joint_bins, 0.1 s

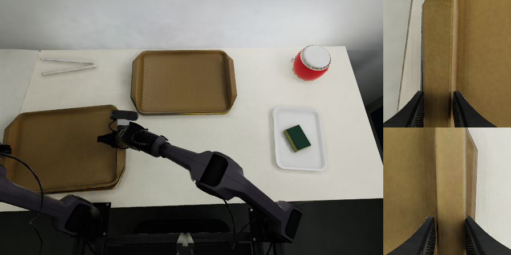R joints 56 142 -122 0 45 59, 262 234 82, 23 42 -88, 14 -91 -39, 25. L joints 65 119 -82 -20 60 70, 207 643 74, 25 -12 -96, 13 -98 15, 27. Camera -12 -13 942, 36 -1 -93, 3 -100 2

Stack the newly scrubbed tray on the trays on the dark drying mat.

128 129 129 128 126 128 0 128 129 129 128 126 129 0
